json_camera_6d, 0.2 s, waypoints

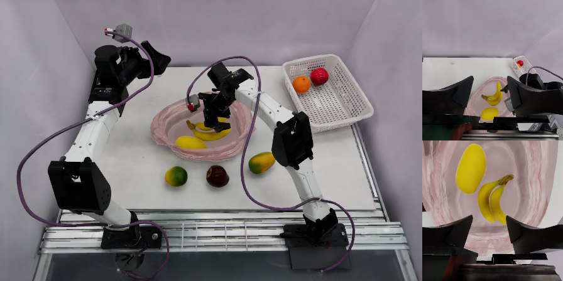R 12 -76 1020, -47 45 76, -20 -89 41, 84. L -175 -259 868, 42 -70 57, 83 5 -56, 84. Camera 958, -3 -51 -86
{"right": {"position": [0.012, -0.076, 1.020], "rotation": [-0.859, -0.043, -0.510, -0.197, -0.892, 0.407], "gripper": 0.084}, "left": {"position": [-0.175, -0.259, 0.868], "rotation": [-0.364, -0.711, -0.601, 0.830, 0.046, -0.556], "gripper": 0.084}}

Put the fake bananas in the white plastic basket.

{"right": {"position": [0.013, -0.075, 1.022], "rotation": [-0.862, -0.044, -0.505, -0.194, -0.892, 0.409], "gripper": 0.084}, "left": {"position": [-0.175, -0.259, 0.868], "rotation": [-0.363, -0.711, -0.602, 0.830, 0.046, -0.556], "gripper": 0.084}}
